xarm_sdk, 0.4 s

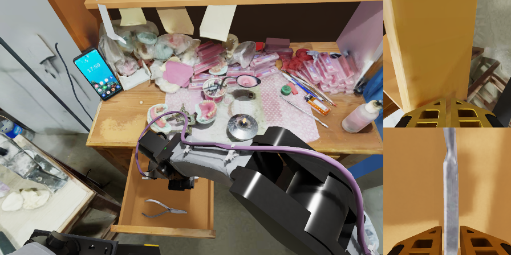R 235 82 72, 13 3 -99, 99 5 13, 11. L 31 124 116, 64 5 -76, -76 -4 -64, 0. Camera 56 -1 707, 48 11 -87, 12 -99 -6
right.set_servo_cartesian([234.5, 82.3, 71.8, 172.3, -1.3, 93.0])
right.set_gripper_position(100)
left.set_servo_cartesian([31.1, 124.5, 115.9, -139.9, 0.4, -86.4])
left.set_gripper_position(0)

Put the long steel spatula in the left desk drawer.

right.set_servo_cartesian([232.8, 85.4, 36.0, 174.5, 0.5, 93.5])
right.set_gripper_position(0)
left.set_servo_cartesian([31.0, 124.6, 115.9, -139.9, 0.3, -86.3])
